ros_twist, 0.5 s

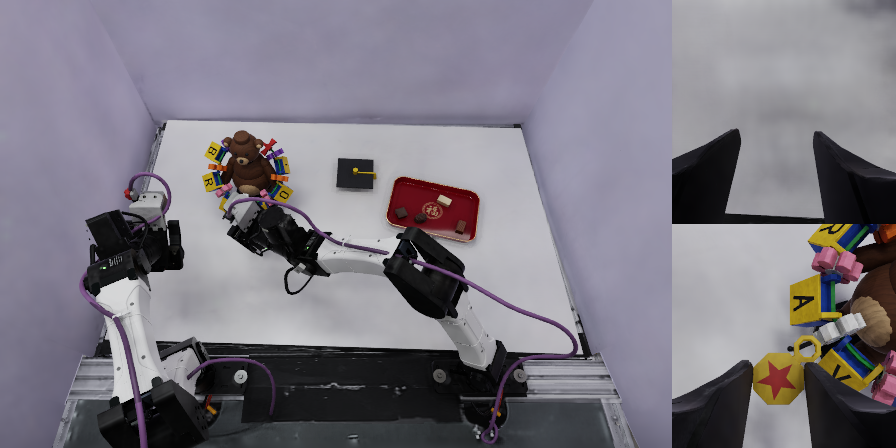R 324 226 121, 56 77 -30, 83 -51 24, 35. L 234 375 159, 71 1 -70, 0 -100 -1, 54. Camera -172 12 949, 52 0 -86, -1 -100 0

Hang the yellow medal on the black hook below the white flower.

right_twist: {linear: {x: 0.000, y: 0.000, z: -0.009}, angular: {x: 0.00, y: 0.00, z: 0.00}}
right_gripper: {position: 0.025}
left_twist: {linear: {x: 0.000, y: 0.000, z: 0.000}, angular: {x: 0.00, y: 0.00, z: 0.00}}
left_gripper: {position: 0.053}
